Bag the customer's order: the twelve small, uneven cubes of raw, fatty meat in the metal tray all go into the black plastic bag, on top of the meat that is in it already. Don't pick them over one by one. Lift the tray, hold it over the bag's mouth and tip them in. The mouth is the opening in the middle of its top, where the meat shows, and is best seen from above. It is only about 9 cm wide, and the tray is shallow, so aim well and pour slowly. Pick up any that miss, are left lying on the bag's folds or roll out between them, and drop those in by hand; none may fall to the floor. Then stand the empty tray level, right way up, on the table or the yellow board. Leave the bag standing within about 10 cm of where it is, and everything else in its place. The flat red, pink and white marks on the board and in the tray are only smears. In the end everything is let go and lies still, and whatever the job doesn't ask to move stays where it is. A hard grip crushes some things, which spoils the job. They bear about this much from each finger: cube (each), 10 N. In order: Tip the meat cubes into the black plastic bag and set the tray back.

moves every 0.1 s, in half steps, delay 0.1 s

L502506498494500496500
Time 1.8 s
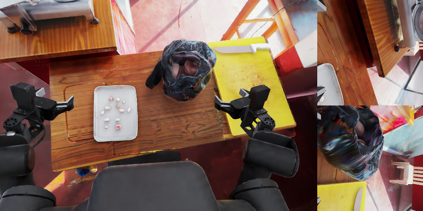C574 R584658305477556579596500528107e582652189 L424661303521558578597499474107e421650186

L504514494487500493500
L508520493479500488490
L509526489471502484490
L509524491469502484486
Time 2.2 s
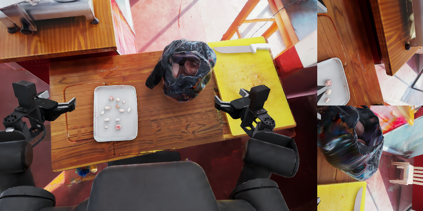C574 R584658305477556579596500528107e582652189 L426667300527568568596487475099e417650192

L510526493469500484491
L499526492467498484488
L499532484460498481492e397436540
L501534482456498477489e405436547
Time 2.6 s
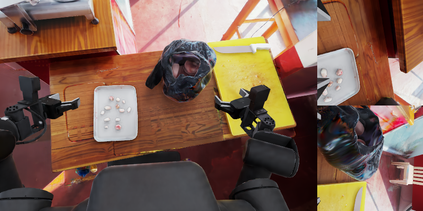C574 R584658305477556579596500528107e582652189 L429672299535576555594474477085e406645200

L500534480454498475492e422442554
L500538480454498477488e434444553
L501538486458500481492
L507538485463502483489
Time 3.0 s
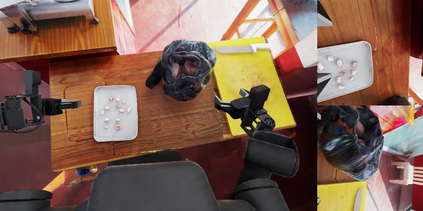C574 R584658305477556579596500528107e582652189 L431679295548582531588454488072e393635209

L507532489469500484492e457448537
L504522494479500492495e461450521
L501520490484502495492
L507518489483500491493
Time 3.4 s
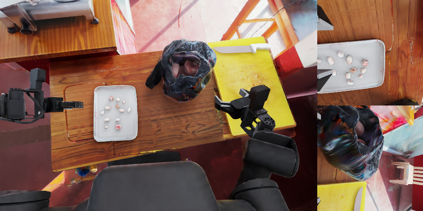C574 R584658305477556579596500528107e582652189 L432683293555582517584445496062e386627215

L504516494483500491495e482468523
L502512496488500495500e478462524
L498510494490500499500
L504512494490502495500
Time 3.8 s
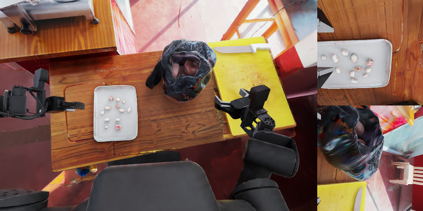C574 R584658305477556579596500528107e582652189 L433686292559580509581441501058e384623220

L502512496490500495500
L504510498490500495500e490476521
L504506498494500496500e485466515
L496504498
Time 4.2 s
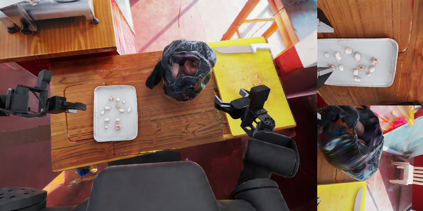C574 R584658305477556579596500528107e582652189 L433688291562579504579438505058e383621223

hold
hold
hold
hold
L502512502500500500460
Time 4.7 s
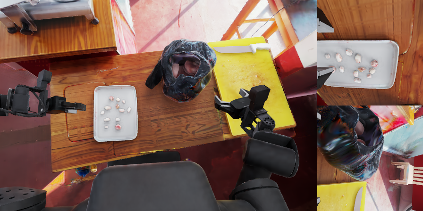C574 R584658305477556579596500528107e582652189 L433688291561579504579438505058e383620223

L504528502500500500460
L512552501500500500465
L516566501500500500484e515522511
L516554501500500498494e509512511
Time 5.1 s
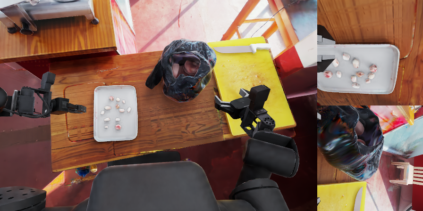C574 R584658305477556579596500528107e582652189 L435697292562579505579438505013e385623224

L514548499
L516546501
L516534499
L516524501
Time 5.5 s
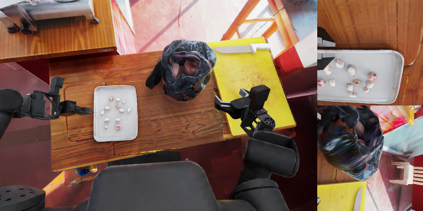C574 R584658305477556579596500528107e582652189 L438705291562579504579438504012e387626225

L518522505
L514516501
L512510501e500500506
L512508501e501498508
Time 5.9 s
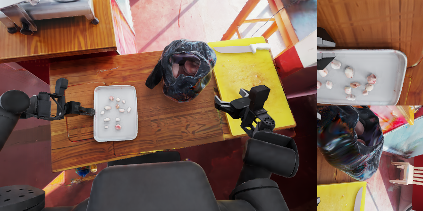C574 R584658305477556579596500528107e582652189 L441708292562578504578438505012e389628226

L510508497
L508504499
L512504501
L514504501
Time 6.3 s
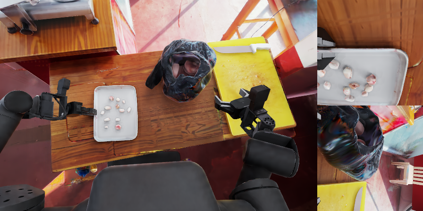C574 R584658305477556579596500528107e582652189 L442709292561579504579439505012e389628227

L512506501
L510508501
L508506501
L506506500
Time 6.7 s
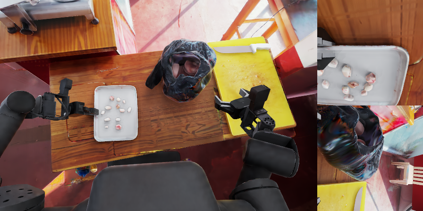C574 R584658305477556579596500528107e582652189 L444710292562579504578438504012e390629227

L504508498
L504508498
L502508498
L502508496
L502508496
L502508496
L502508496
L502508496
L502508496
L502508496
L502508496
L500508496
L500506496
L500508496
L500508496498500502488
L500506498498500502488
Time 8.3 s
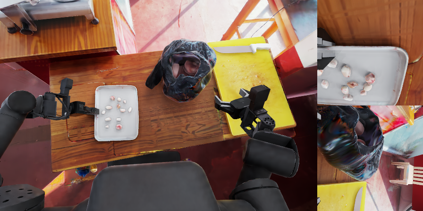C574 R584658305477556579596500528107e582652189 L444710292561579505579438505004e390629227

L504504498498500500495
L500502498
L500494498498500504500
L500486498499500508500
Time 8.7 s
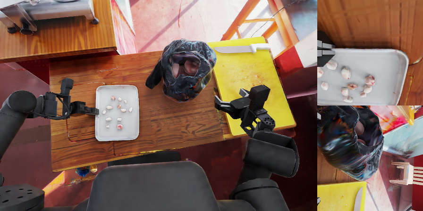C574 R584658305477556579596500528107e582652189 L445710292561579504579439505004e390629227

L502462500501502518496
L502442502504502526496
L508426505510504529496
L514416505516504531496
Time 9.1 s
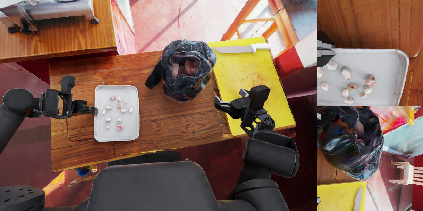C574 R584658305477556579596500528107e582652189 L445701292546589505589454503004e387626226

L518410505520506523496
L518410503519506515496
L510430503515504507497
L510448503510504501497
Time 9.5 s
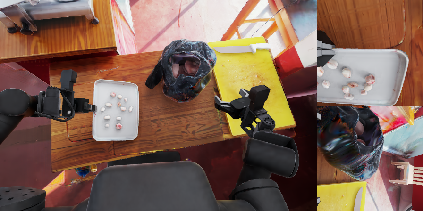C574 R584658305477556579596500528107e582652189 L448686292534593514594466496003e383620224

L504474504
L504486504
L502490504
L502490504
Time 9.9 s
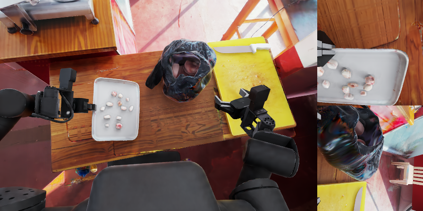C574 R584658305477556579596500528107e582652189 L449683292533593515594467494003e382618223

L502490506
L502492506
L500494504
L500496502
hold
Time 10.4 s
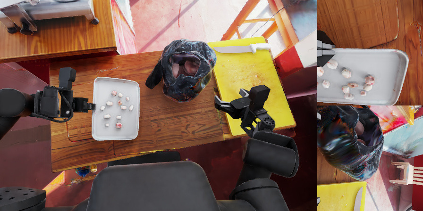C574 R584658305477556579596500528107e582652189 L449682292534593516594467494003e382618223

hold
hold
L504492506
L509484511
L518472527500502500497
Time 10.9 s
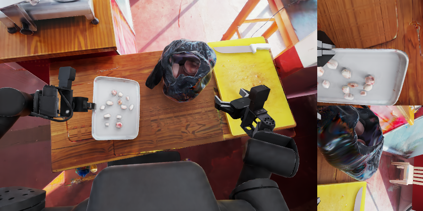C574 R584658305477556579596500528107e582652189 L449681293534593516594467494003e383619226

L527462538
L538448557502506500497
L545442567502508500497
L545446567502506498497
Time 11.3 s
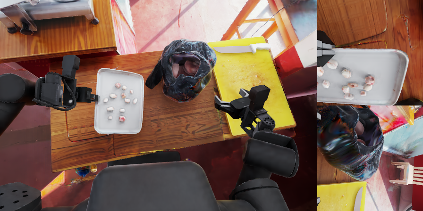C574 R584658305477556579596500528107e582652189 L456672303534593514594467492003e388622235

L541456561
L536464553500504500497
L538464553500506500497
L538464555502506500497e529470566
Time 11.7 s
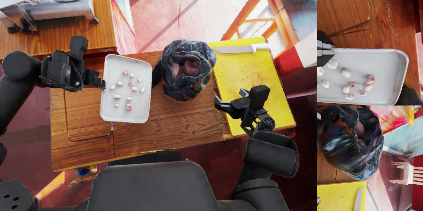C574 R584658305477556579596500528107e582652189 L463664314535593513594467489003e395621249

L538464553e525462562
L534464554502504502497
L536462553502506502497
L538462551504506500497
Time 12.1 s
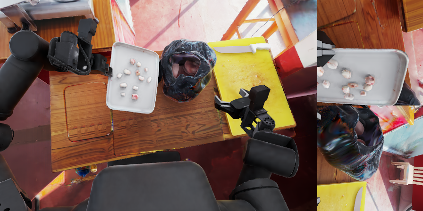C574 R584658305477556579596500528107e582652189 L471657324535593513593467486003e402616261

L545456561506508500497e543452561
L552450570506508500497e553438568
L550440578508508501497
L552442574508508499497
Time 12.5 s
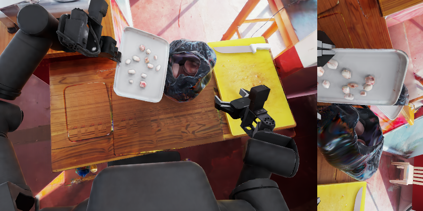C574 R584658305477556579596500528107e582652189 L480647337537592514592466479003e413607273

L552444570508508499497
L547448567506508500497
L543452559506506500497
L538456553506504500497e570424529
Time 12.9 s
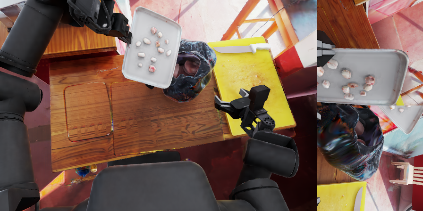C574 R584658305477556579596500528107e582652189 L490638350538591516590467472003e428596282

L531462540506504500497e556428520
L518468531506504506497
L511480517504502506497
L511484509
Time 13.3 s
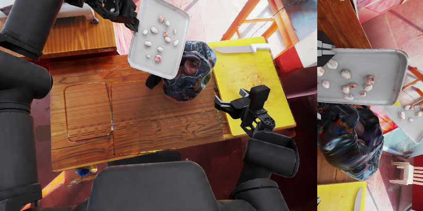C574 R584658305477556579596500528107e582652189 L495632356539590518589468469003e437586286

L506490504502502504497
L506492500504502506497e494480498
L506492498504502506497e486482497
L496496500505502508497
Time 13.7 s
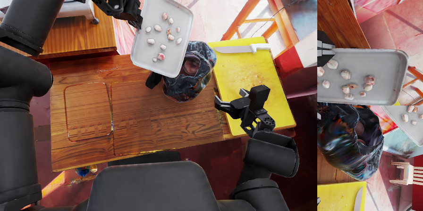C574 R584658305477556579596500528107e582652189 L497630356537591519590471467003e439583286

L498494502504500506497
L504492500504500506497
L504492498504500506497
L504492500e494482498
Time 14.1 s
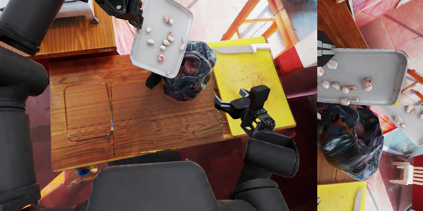C574 R584658305477556579596500528107e582652189 L498629356533592522591475466003e438581286

L504492500502502504497e496478498
L498494502505502508497
L502494500504502506497
L506494498504502506497
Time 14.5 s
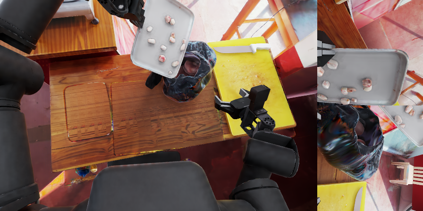C574 R584658305477556579596500528107e582652189 L499628355532592523591478464003e437579285

L506492500504500506497
L506492500504500506497
L506492500e500480498
L508492497502502504497e502478498
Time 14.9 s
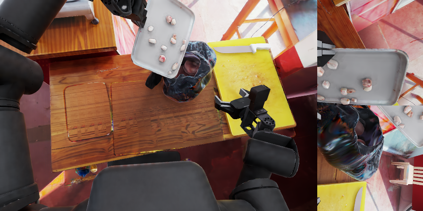C574 R584658305477556579596500528107e582652189 L501626355530592525591480464003e437578285

L500492500505502508497
L504494500504502506497
L508492499504502506497
L508492499504502506497
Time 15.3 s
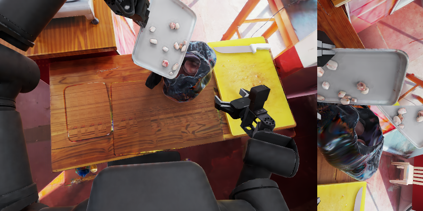C574 R584658305477556579596500528107e582652189 L501625354526593527591485462003e438576285

L508492499504502504497
L508494497504500504497
L506494500504500506497
L506494500502502506497e506484498
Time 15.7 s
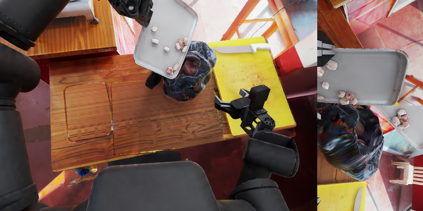C574 R584658305477556579596500528107e582652189 L503624354524593529591488461003e439575285

L506492500504502506497
L506490500504502506497
L504494500504502506497
L506494500504500506497
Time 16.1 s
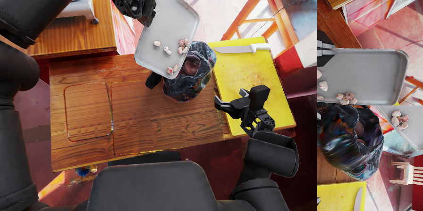C574 R584658305477556579596500528107e582652189 L504623353522593530591492459003e440573285

L508494499504500506497
L508494497
L508494499502502504497
L506494500504502506497
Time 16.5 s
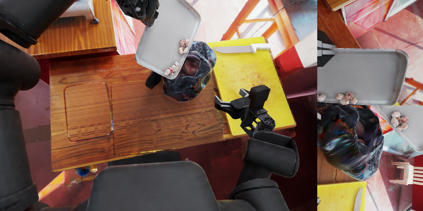C574 R584658305477556579596500528107e582652189 L506622353520593532591495459003e441572285

L506494500504502506497
L504494500
L502496502
L500498502502500504497
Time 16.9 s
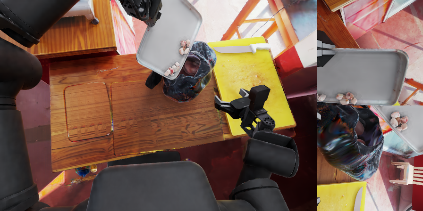C574 R584658305477556579596500528107e582652189 L507621352518593533590497457003e442571285

hold
hold
hold
hold
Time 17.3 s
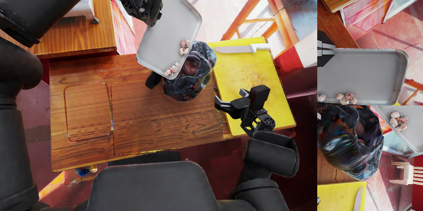C574 R584658305477556579596500528107e582652189 L507621352517593534590499457003e442571285

L499500508500500498497
L499504512
L502508520499500492497
L504514524497502486497
L502518530497500486497
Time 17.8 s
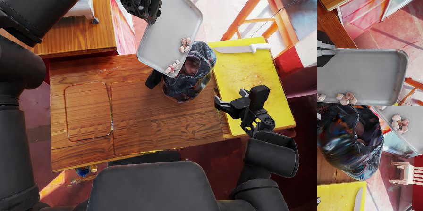C574 R584658305477556579596500528107e582652189 L508622356523592533590493456003e444572285

L502520532497500486497
L506520532497502484497
L504518532497500486497
L506516528499502488497
